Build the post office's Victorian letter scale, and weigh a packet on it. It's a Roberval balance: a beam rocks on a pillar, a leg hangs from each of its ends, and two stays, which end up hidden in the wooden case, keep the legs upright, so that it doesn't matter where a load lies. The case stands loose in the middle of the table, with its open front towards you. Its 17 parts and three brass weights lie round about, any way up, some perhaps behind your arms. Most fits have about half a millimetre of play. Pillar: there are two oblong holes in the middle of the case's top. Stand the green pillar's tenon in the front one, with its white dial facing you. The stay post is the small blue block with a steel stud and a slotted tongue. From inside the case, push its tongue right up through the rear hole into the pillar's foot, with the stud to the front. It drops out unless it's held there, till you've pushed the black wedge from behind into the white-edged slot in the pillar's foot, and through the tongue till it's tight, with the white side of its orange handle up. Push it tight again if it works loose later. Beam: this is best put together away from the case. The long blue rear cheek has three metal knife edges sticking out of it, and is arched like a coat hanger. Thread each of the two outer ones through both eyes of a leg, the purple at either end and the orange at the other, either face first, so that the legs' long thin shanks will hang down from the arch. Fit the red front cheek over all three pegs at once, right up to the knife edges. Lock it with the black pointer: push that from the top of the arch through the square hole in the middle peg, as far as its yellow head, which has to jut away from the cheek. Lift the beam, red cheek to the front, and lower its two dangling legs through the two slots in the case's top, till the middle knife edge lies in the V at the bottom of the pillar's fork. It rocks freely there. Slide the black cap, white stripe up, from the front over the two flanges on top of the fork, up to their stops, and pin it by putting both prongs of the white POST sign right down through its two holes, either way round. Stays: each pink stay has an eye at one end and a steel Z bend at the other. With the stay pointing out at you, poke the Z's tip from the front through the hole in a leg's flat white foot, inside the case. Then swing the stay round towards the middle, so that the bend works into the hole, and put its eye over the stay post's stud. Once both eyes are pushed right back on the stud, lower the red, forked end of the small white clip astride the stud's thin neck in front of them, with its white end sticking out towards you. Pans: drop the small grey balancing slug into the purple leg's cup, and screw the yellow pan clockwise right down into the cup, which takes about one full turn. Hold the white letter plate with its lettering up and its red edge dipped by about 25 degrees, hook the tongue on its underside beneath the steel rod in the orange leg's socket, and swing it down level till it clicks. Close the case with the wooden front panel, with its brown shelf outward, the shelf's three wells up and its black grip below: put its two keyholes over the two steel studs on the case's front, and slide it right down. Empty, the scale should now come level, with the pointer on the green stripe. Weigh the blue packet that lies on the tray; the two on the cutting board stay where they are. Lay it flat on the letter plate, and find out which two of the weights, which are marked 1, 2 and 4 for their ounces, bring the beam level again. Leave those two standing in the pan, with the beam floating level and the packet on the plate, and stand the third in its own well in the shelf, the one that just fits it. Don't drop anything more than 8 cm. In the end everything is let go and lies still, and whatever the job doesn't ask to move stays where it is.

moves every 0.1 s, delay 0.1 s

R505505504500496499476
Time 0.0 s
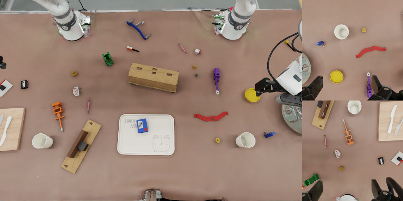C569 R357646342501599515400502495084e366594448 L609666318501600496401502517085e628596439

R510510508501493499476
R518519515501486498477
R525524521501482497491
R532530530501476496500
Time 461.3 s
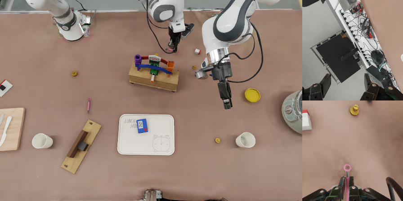C569 R533753428507594466450474417008e430625447 L576678310518529406545582534060e622593450

R472471482471481497492 L494498507500502498500
R474470482471481497492 L487497514500503496500
R475469483472481496492 L476495527499507492500
R477468484472481496492 L468493539499509489500
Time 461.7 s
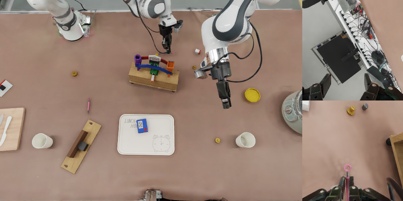C569 R523751424516582445469451418008e426618453 L574678311517529406547581534060e622593450

R478467484472481496492 L462491553498512486500
R479465483472481495492 L458489563498513483500
R481464484472481495492 L457489569497515482500
R482463484472481494492 L457490571497515481500
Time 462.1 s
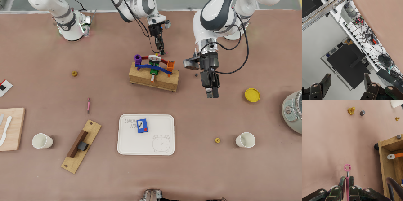C569 R513750421529567431488431428008e423614458 L560677323508527404562574526060e622592454

R484463485471480494492 L458493571497515481500
R485462486472479493492 L459496570498514481500
R486463488472479493492 L460501568498514481500
R487462489473479492492 L460504566498513481500
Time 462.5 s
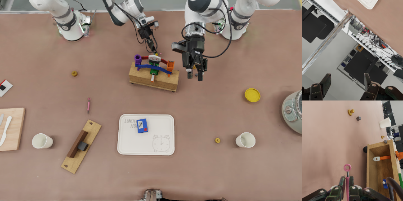C569 R503748417547545424504413451008e421611462 L541676346494523403579560510060e624591462

R489462490475480492492 L461509565498513482500
R492463492476480492492 L460512564498513482500
R495465493479481492492 L460517562498513482500
R498467493481483492492 L460521560497513481500
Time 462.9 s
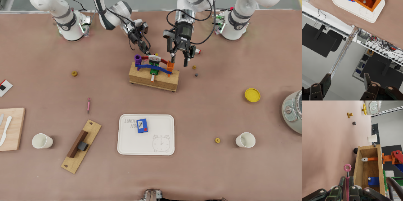C569 R495745414560530426512405472008e421611463 L527679363484523404588547497060e623591464

R502472492485486492492 L459527558498513481500
R506476491488488492492 L457533556498513481500
R510483486492492492492 L457537554498512482500
R513489481495494492492 L455539553498512482500
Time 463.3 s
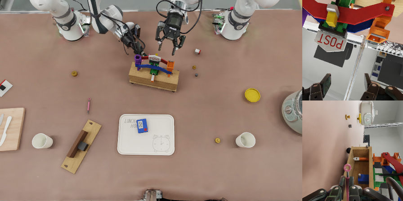C569 R490742410569519430515402487008e422612462 L514685381473524407593530481060e619592465

R516491481497496493492 L455538549499511483500
R517491482498497493492 L455537545499510484500
R520488487499497492492e507506506 L460533539499508486500
R522486491499497492492e506504508 L464531534499507487500
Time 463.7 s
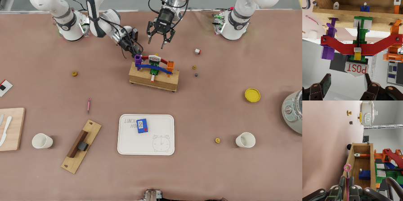C569 R487744406570519431515402489008e423613461 L501696398464527411593515467060e610594463

R524485495499497492492 L471527528499506489500
R526485499499496492492 L475523524499505490500
R526485500499496493492 L482518518499503492500
R525485499499497493492 L486513513499502494500
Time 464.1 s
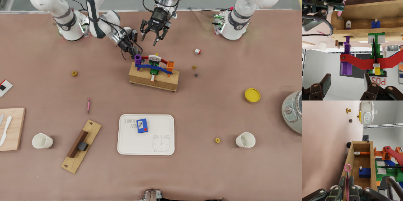C569 R486744404570518431515402489008e424614462 L493703407460531414591505459060e601596461

R525485498499497493492 L491508508499501496500
R525485498499497493492 L495505504
R525485498499497493492 L498502502
R525485499499497493492
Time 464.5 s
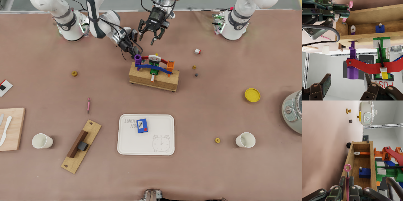C569 R487744404570518431515402489008e424614462 L490706409459532415590503457060e598598460

R525485499499497493492
R521487499499497494492
R517490499499498495492
R515491499499498495492
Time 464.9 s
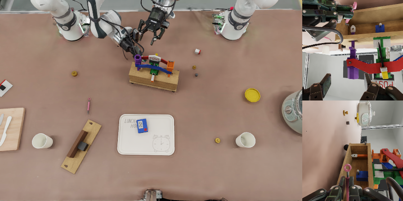C569 R489743404571516432513401490008e424614462 L490705409459531414590502457060e598598460

R515491499499498495492 L500502501
R515491499499498495492 L500502500
R515491499499498495492
R515490499499498495492
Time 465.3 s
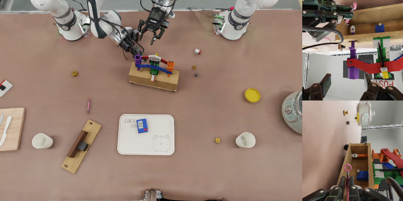C569 R489743404571516432512401489008e424614462 L490706410460531414591501458060e598598460

R513492500499498496492
R508495500499498497492
R505497500
R504497500
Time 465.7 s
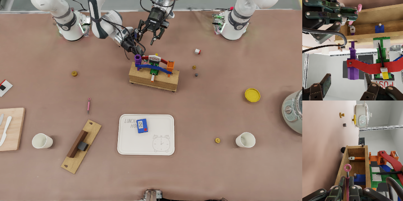C569 R492741404572514432510401490008e424614463 L490706410460531414591501458060e598598460

R504497500
R504496500
R504496500
R504496500
R504496500
R504496500
R503497500
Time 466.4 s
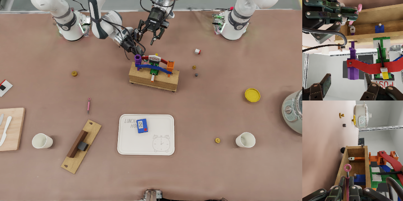C569 R492741404573513433509401490008e425614463 L490706410460531414591501458060e598598460

R502498500
hold
hold
hold
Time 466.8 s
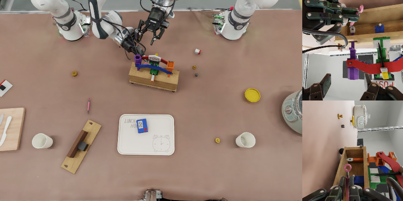C569 R493740404573512433508401491008e425614463 L490706410460531414591501458060e598598460

hold
R499500499500500501492
R499501497
R498501495501500502492
R498502494502500503492
R497502494502500503492
R497501494502500503492
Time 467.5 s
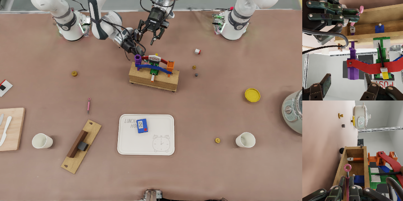C569 R492741403574513434510401491008e425614463 L490706410460531414591501458060e598598460

R498500496e495495503
R498499497e496495503
R499498499
R500499502
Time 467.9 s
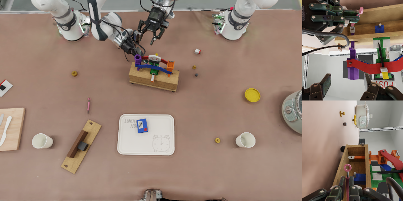C569 R492741401574514434511401491008e425614463 L490706410460531414591501458060e598598460

hold
hold
hold
hold
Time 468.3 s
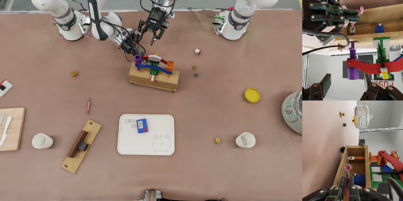C569 R492741402574514434511401490008e425614463 L490706410460531414591501458060e598598460

R499498500
R499497499
R499496499
R499495500
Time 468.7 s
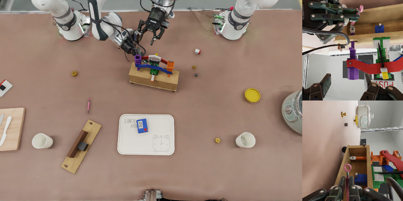C569 R492742402573516434512401490008e425614463 L490706410460531414591501458060e598598460

R499495500
R499495501
R499495501
R499495501
R499495501
R499495501
R499495501
R499496500
R499496500
R498498500
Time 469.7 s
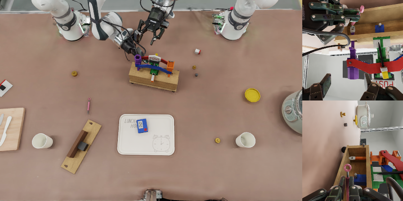C569 R492741402573516434511401489008e424614463 L490706410460531414591501458060e598598460

R497499500
R497500500
R497500500
R497500500
R497500500
R497500500
R497500500
R497499500
R498499500
R498499500
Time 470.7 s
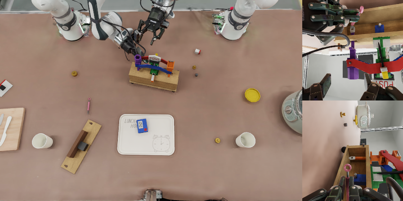C569 R492741402573516434512401489008e424613463 L490706410460531414591501458060e598598460

R499498500
R499497499
R499497499
R499497499
R499497499
R499497499
R500498500
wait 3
R500499499
R500499498
R499499497
R499499496
R499499495e503502504
R499499495e503503505
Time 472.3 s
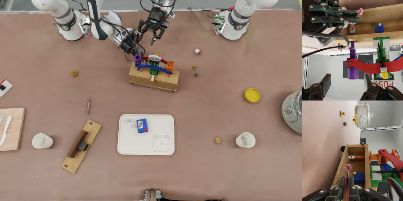C569 R492741401573516434511401489008e424613463 L490706410460531414591501458060e598598460

R500500497
hold
R502501501
R501501500
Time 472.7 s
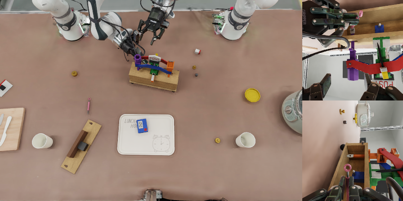C569 R491740400573516433512401490008e424613464 L490706410460531414591501458060e598598460

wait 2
R502501501
R502501501
R501502501
R501502500
R501502500
R501502500
R501502501
R501502501
R501502501
R501502500 L505501499502497501500
R501502500 L510502498504494503500
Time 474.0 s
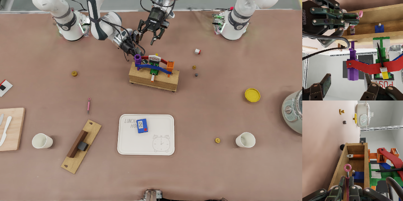C569 R491740400573516433512401489008e424613465 L490706410460532414591501458060e598598460

R501502500 L519503495508489505500
R501502500 L525504494510486507500
R501502500 L530504492513483509500
R501502500 L534505491514481511500
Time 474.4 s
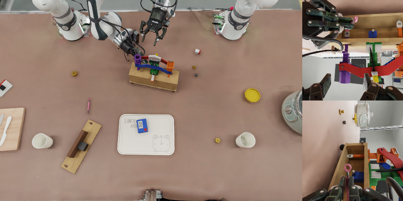C569 R491740400573516433512401489008e424613465 L495707408468537413595507468060e599597461

R501502500 L536505490515479511500
R501502500 L537506489514479511500
R501502500 L537507489514479511500
R501502500 L538508490514479511500
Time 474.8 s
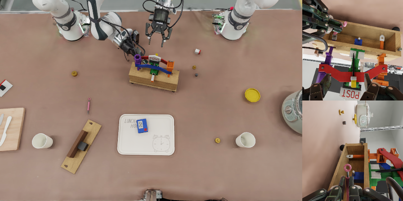C569 R491740400573516434511401489008e424613465 L505709406482548414598519490060e604596462

R500502500 L538510490515479511500
R500502500 L538510490514479511500
R500502500 L538510490514479511500
R500502500 L539510491514478511500
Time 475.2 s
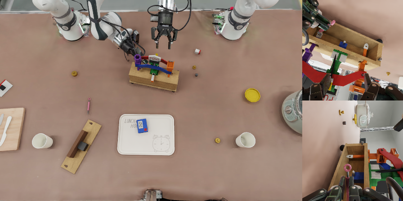C569 R491740400573516434511401489008e424613465 L515712403495560420595528514060e609594462

R500502500 L539511491514478511500
R500502500 L539512491514478511500
R500502500 L539513491514478511500
R500502500 L539514491514478510500
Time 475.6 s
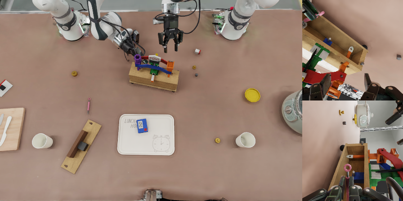C569 R491740400573516434512401489008e424613465 L526715400504572430586533539060e614593463

L539515492514478510500
L538516492514479510500
L538517492514479509500
L539518492514479509500
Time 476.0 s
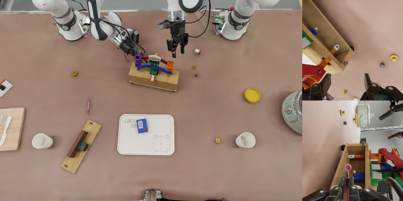C569 R491741400573516434512401489008e424613465 L536719397510582444571534562060e618592463

L539519493514480508500
L539519493514480508500
L540520493514480508500
L540520493514480508500
